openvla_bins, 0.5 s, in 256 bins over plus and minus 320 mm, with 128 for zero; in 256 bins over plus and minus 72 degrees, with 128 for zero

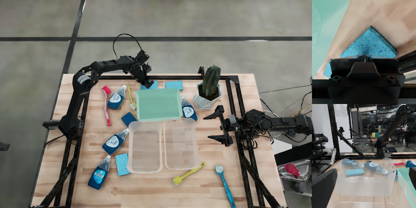R 231 106 869, -99 9 -8, -11 -88 46, 80. L -48 -121 1186, 47 41 78, -57 -53 62, 0. Camera 1043, 0 -42 -91

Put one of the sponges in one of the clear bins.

128 128 128 128 128 128 255 119 132 126 128 128 128 0
